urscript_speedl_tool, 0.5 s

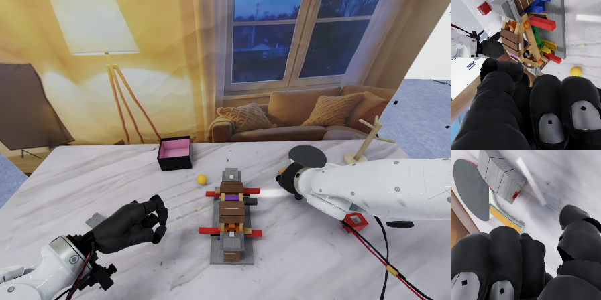R 231 546 389, 43 89 14, 22 5 -97, 50, tips -67 -101 192, -56 -164 206, -50 -116 104, -25 -109 113, -14 -106 107. L -135 407 196, 93 35 12, -19 16 97, 0, tips -9 133 200, -4 126 193, -23 116 122, -2 109 119, 11 106 112. Camera 619, -1 69 72, 100 2 0

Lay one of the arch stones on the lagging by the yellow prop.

speedl(in_tool([0.046, -0.043, 0.029, 0.10, 0.61, -0.20]), a=5) # right
rq_move(101) # right
set_thumb([-0.002, 0.002, 0.000]) # right
set_index([-0.004, -0.005, 0.001]) # right
set_middle([0.000, 0.000, 0.000]) # right
set_ring([0.000, 0.000, 0.000]) # right
set_little([0.000, 0.000, 0.000]) # right
speedl(in_tool([0.000, 0.000, 0.000, 0.00, 0.00, 0.00]), a=5) # left
rq_move(255) # left
set_thumb([0.000, 0.000, 0.000]) # left
set_index([0.000, 0.000, 0.000]) # left
set_middle([0.000, 0.000, 0.000]) # left
set_ring([0.000, 0.000, 0.000]) # left
set_little([0.000, 0.000, 0.000]) # left
